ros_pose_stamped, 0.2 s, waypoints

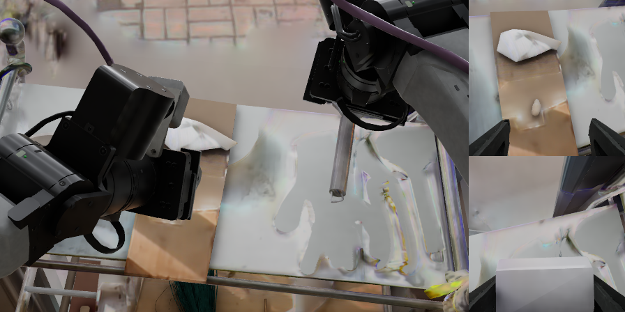R 480 -205 127, 46 -17 -87, -34 -94 1, 60. L 379 16 119, 55 -37 -75, -35 -92 19, 57. Camera -6 2 714, 56 -8 -82, -5 -100 6
right_pose: {position: {x: 0.4799, y: -0.2053, z: 0.1265}, orientation: {x: 0.953, y: -0.165, z: 0.248, w: 0.048}}
right_gripper: {position: 0.0602}
left_pose: {position: {x: 0.3794, y: 0.0156, z: 0.1191}, orientation: {x: 0.924, y: -0.138, z: 0.323, w: 0.150}}
left_gripper: {position: 0.0573}

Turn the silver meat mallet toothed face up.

right_pose: {position: {x: 0.4799, y: -0.2054, z: 0.1265}, orientation: {x: 0.953, y: -0.165, z: 0.248, w: 0.048}}
right_gripper: {position: 0.0397}
left_pose: {position: {x: 0.3714, y: -0.0131, z: 0.1306}, orientation: {x: 0.882, y: 0.035, z: 0.381, w: 0.276}}
left_gripper: {position: 0.0583}
